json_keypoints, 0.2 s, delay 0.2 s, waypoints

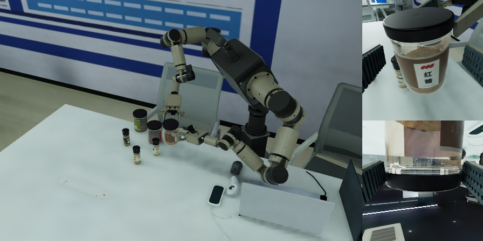R 442 65 204, 40 85 -34, -90 43 1, 72. L 426 128 192, 41 -88 -23, -91 -42 -1, 75. Camera 927 1531 1276, -29 -77 -56, -94 35 0
{"right": {"points": [393.0, -36.8, 245.3, 483.2, 45.0, 203.9, 399.9, 85.0, 204.6]}, "left": {"points": [376.0, 233.7, 219.9, 382.6, 108.1, 191.0, 468.7, 148.2, 192.4]}}

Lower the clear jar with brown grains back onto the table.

{"right": {"points": [395.9, -43.7, 267.0, 471.8, 43.7, 226.2, 425.9, 68.1, 226.2]}, "left": {"points": [375.2, 217.2, 223.6, 391.8, 91.2, 200.8, 475.0, 138.0, 202.6]}}
